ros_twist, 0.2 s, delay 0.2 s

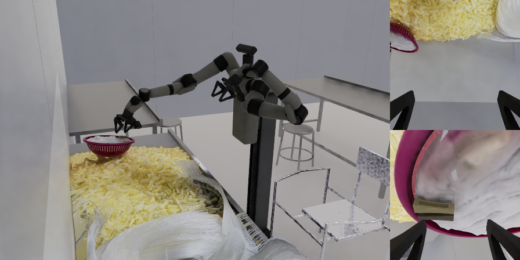R 688 -148 262, 40 -11 -91, 77 58 27, 66. L 274 252 522, 77 0 -64, -1 100 -1, 89. Camera 899 1707 932, -31 -89 -34, -94 33 0

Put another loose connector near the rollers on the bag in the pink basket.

right_twist: {linear: {x: 0.004, y: -0.001, z: -0.001}, angular: {x: -0.01, y: 0.00, z: 0.00}}
right_gripper: {position: 0.066}
left_twist: {linear: {x: 0.000, y: 0.000, z: 0.000}, angular: {x: 0.00, y: 0.00, z: 0.00}}
left_gripper: {position: 0.089}
